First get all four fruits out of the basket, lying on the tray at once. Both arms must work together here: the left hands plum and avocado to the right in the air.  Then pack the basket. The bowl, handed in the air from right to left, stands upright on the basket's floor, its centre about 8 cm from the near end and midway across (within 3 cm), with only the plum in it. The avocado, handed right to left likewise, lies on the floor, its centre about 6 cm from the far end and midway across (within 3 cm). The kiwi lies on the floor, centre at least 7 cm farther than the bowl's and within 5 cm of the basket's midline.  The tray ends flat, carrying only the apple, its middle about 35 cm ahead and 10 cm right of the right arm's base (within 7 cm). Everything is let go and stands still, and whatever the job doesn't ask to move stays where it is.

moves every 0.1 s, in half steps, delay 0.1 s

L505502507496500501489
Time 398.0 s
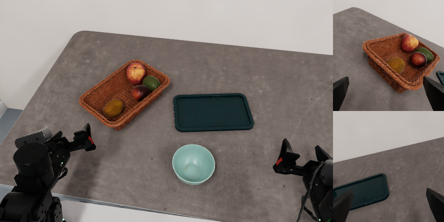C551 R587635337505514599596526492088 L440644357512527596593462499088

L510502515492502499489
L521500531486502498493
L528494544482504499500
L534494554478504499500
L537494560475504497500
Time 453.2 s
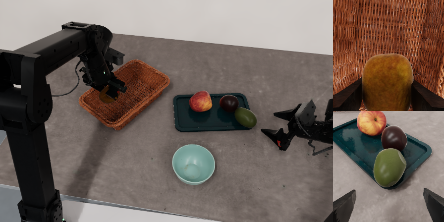C551 R584662373436551558568501573081 L458655396509599513583500444048

L502496502
hold
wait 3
L510496499
L518492498
L538484495500502500490
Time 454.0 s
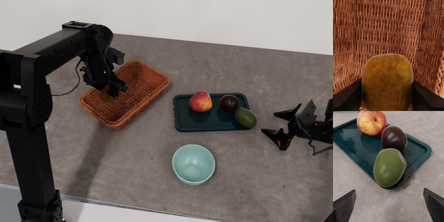C551 R584662373436551558568501573081 L459654396509599513583500444048

L551480491500504500490
L563482487
L563488485498504502490
L565498485
L565508487498502502490
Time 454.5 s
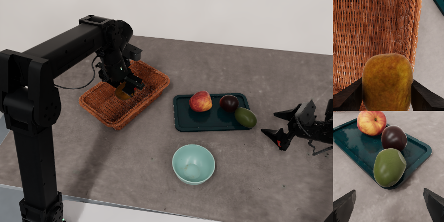C551 R584662373436551558568501573081 L473649394511598514580499440048

L565514489498502502490
L565516491498502502490
L567516491499502504490
L567518489499502504490
L567518487499502504490
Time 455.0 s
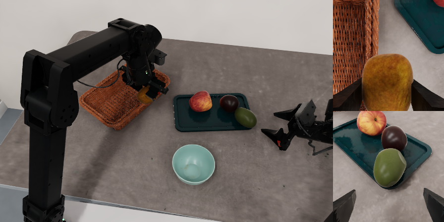C551 R584662373436551558568501573081 L491651391512598513578498437048

L565518489501502504490
L563520489501502504490
L563524491501502504490
L559532492499502504490
L555540492499502504490
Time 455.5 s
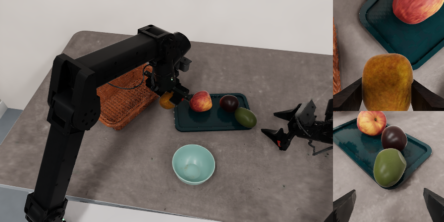C551 R584662373436551558568501573081 L508654389513598513575499434048

L552548493499502504490
L550550493501502504490
L538556497
L526558500
L511558507
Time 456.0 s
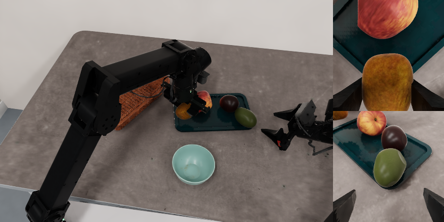C551 R584662373436551558568501573081 L520664386512599511574498432048

L501558508
L497546506
L497536506
L497524506
L495518505
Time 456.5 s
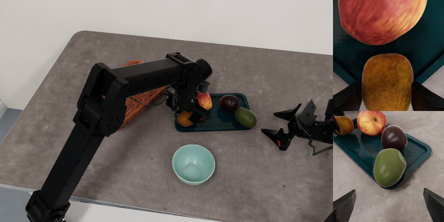C551 R584662373436551558568501573081 L522673386512599511574498433048

L495514505502500502514
L495512505503500504508
L495506505503500504506
L495504505
L494506503
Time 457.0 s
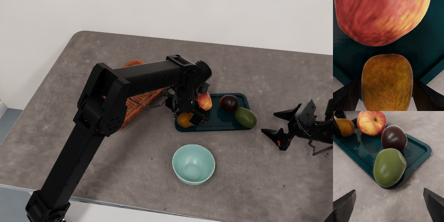C551 R584662373436551558568501573081 L522675386512599512574499433056

L496506503
L496492501
L496480499
L495450497
L493422495
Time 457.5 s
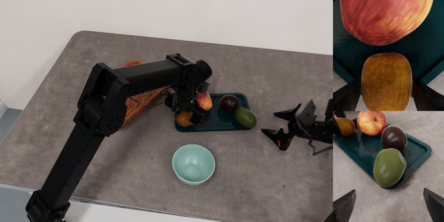C551 R584662373436551558568501573081 L521673386511599512574500433056

L493420495
L493434491
L493468491
L495488493
L497496496
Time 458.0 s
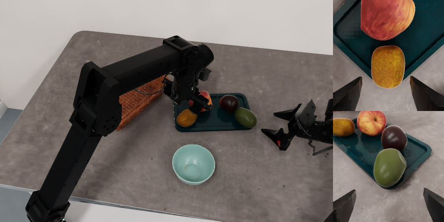C551 R584662373436551558568501573081 L520660386511599513574500433056

L500496498
hold
L500496498
hold
R494502503500506500500 L500496498500502498500
R486504504500512500500 L497492496501502496500
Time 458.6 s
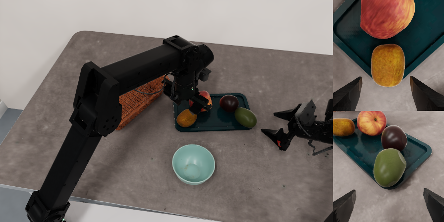C551 R584662373437551559568501573081 L520660386511599512574500433056

R473510512500522500500 L495488495505504491532
R468512519502532500500 L493484495509506489532
R466516531502530500500 L491476495512508484520
R468516543504526499500 L489472495514508482500
R470524549502516500500 L489468493515510480500
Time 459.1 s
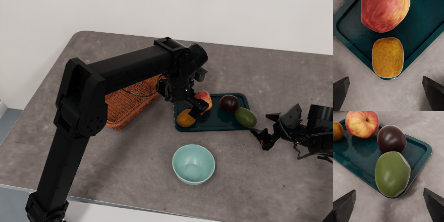C551 R577665376448551568579499561081 L517656383517597517571500430087

R470530549500508500500 L491468493515512478500
R476526546 L491468491515512478500
R477520540 L489466493517512477500
R485514526 L489466491517512477500
R490510518 L491464493517512475500
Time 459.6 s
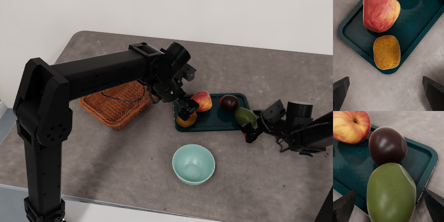C551 R571672386451552570582499558081 L513649380532591526565498424087

R495504511502502502460 L491464491517512477500
R499500506502502502460 L491464491517512477500
R500500502502502500460 L491464491517512477500
R500500500500500500460 L489462491517512477500
R498500502500500500460 L490462489515512478500
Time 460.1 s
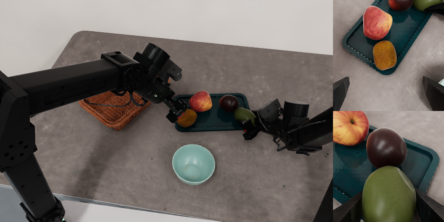C551 R570672387451551571582499557058 L509642376548581533558498419087

R498500500500500500460 L490464489515512478500
R498490500 L493470491513510480500
R498480500 L495472495512510484500
R500466500 L500478498509508489500
R500460502 L500486500507504491500
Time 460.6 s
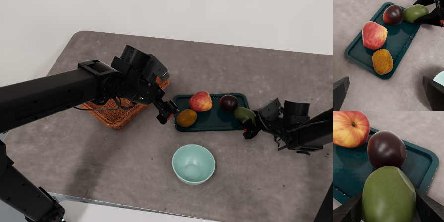C551 R570670387451551571582499557057 L506636374560571536552499415087

R500462500 L502492500503502494500
R500470498 L502492500
R500478498 L502492500
R500482500 L502492502
R500482502 L502494502
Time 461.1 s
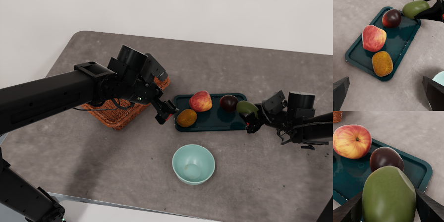C551 R570663387451551571582499557057 L506635373562569537551500414087

R500482502 L502496502
R500482500 L502496502
R500482500 L502496502
R500486500
R500492502
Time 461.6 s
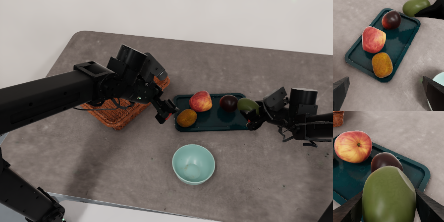C551 R570660387451552571582499557057 L506634374563569537551499414087

hold
hold
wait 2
R492496497498498500490 L500500498506504499493
R481494495492496501490 L502502498510506501493
R462490489482490502490 L504504497518512499500
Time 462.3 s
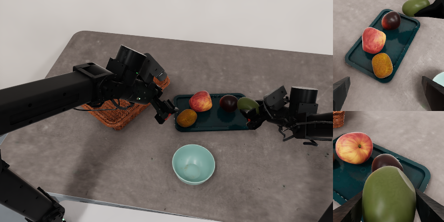C551 R569659387451552570582500558057 L506635373564568537550500413083

R447488483474486504490 L508506497524516501500
R436488477468482504490 L509506495532520500500
R432490473465482507490 L511504494536522499500
R429490470463480507490 L511504494536522499500
R427492468461480508490 L513504494536522499500
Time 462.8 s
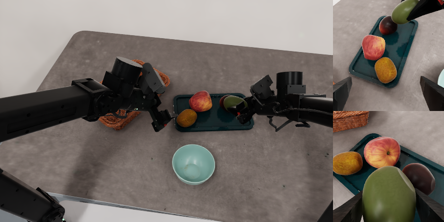C551 R556654385442563552574514566057 L506637372569560542539519410081

R427492468460480506490 L513504494536522501500
R429492468460480506490 L511502494538522501500
R431492467460480506490 L511502492538522499500
R431490467461482508490 L511504492538522499500
R433488467463482507490 L511502492536522499500
